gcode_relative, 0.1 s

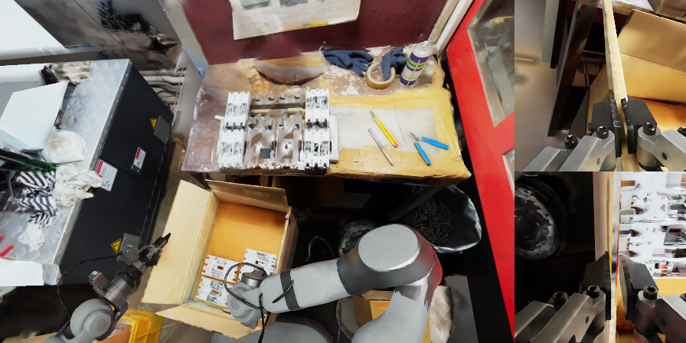R 268 -51 -118, 22 -6 -97, 17 98 -2, 11. L 369 302 21, 82 -29 -50, -10 -92 38, 3. Camera 280 -175 848, 35 21 -91, 9 -98 -19

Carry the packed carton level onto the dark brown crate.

T1 G91 G1 X-0.6 Y-0.8 Z-2.3 A0.0 B0.1 C-0.2 S0.0
T2 G91 G1 X0.0 Y-1.2 Z-2.8 A0.0 B0.0 C0.0 S0.0
